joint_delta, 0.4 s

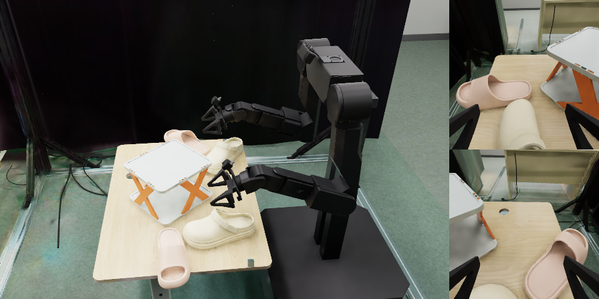R joints 2 6 -2 -112 -5 0 42, 443 -236 185, 93 -1 -37, 0 -100 2, 99. L joints -2 -6 2 113 5 1 -42, 445 240 197, 94 2 -35, 2 -100 -2, 99. Camera 513 1324 1122, -8 -82 -56, -99 10 0

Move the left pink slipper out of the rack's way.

L503446502477519440529500
